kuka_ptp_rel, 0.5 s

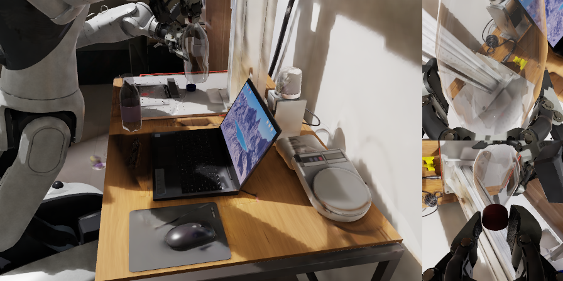R joints -127 25 148 -122 -119 -43 -37, 395 -145 365, 33 47 -82, -1 87 49, 32. L joints 69 -79 -56 -106 99 -32 -20, 449 -84 245, 55 -79 -26, -77 -37 -52, 106. Camera -129 -1111 624, 45 71 -54, 86 -52 3

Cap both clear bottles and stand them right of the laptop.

R: PTP_REL {A1 1.45, A2 0.81, A3 -1.48, A4 -0.01, A5 60.90, A6 -8.52, A7 47.52}
R: GRIP(24.6)
L: PTP_REL {A1 -0.05, A2 -0.08, A3 0.00, A4 0.00, A5 -0.02, A6 -0.04, A7 -0.08}
L: GRIP(96.3)
